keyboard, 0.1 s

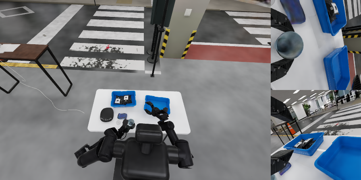R 142 1057 610, -60 39 70, -2 86 -50, 84. L -16 1234 490, 36 64 68, 89 0 -46, 76. Camera 1285, 2 79 62, 100 -3 0

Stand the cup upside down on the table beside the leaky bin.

R> x1 L> r4 x40
